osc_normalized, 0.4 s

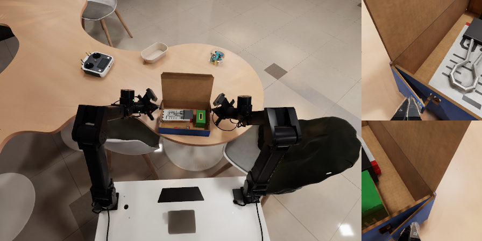R 421 -192 53, 55 66 -52, 77 -64 0, 0. L 454 103 53, 39 -76 -52, -89 -45 0, 0. Camera -145 12 875, 53 -3 -85, -5 -100 1

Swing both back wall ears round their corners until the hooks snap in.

[-0.013, 0.045, -0.001, -0.009, 0.003, 0.002, 1.00, -0.022, -0.042, 0.000, -0.002, -0.001, 0.004, 1.00]
